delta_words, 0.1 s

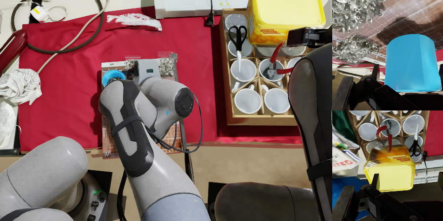R 313 511 320, 5 88 47, -99 0 10, 88. L -166 826 369, -61 66 44, -59 0 -81, 88. Camera 907, 0 95 32, 100 0 0

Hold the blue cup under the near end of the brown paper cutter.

L right 0 tipaway 0
